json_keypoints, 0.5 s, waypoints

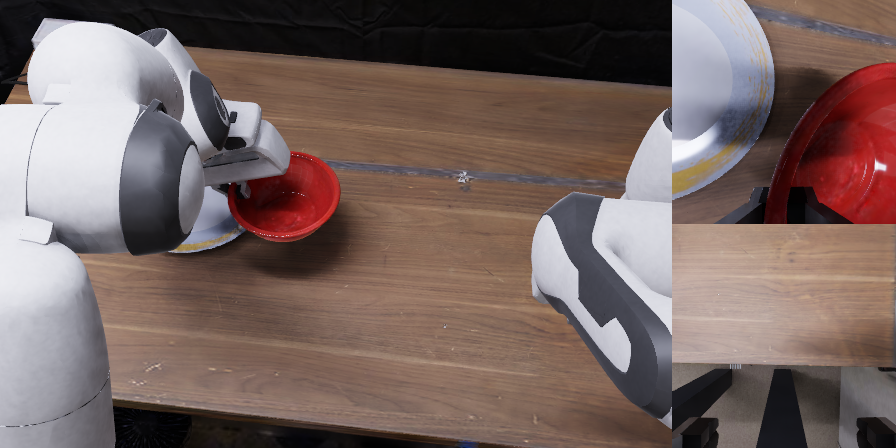R 324 -254 293, -4 -1 -100, 1 -100 1, 78. L 590 226 126, 0 -33 -94, 0 -94 33, 3. Camera -184 -5 1067, 61 7 -79, 11 -99 0
{"right": {"points": [328.3, -252.9, 413.1, 323.5, -205.0, 292.7, 324.4, -303.0, 293.6]}, "left": {"points": [590.0, 265.5, 239.7, 589.8, 214.6, 130.4, 589.8, 236.7, 122.6]}}

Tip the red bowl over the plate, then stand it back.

{"left": {"points": [594.2, 275.7, 241.7, 593.7, 226.1, 132.0, 593.7, 244.9, 125.3]}}
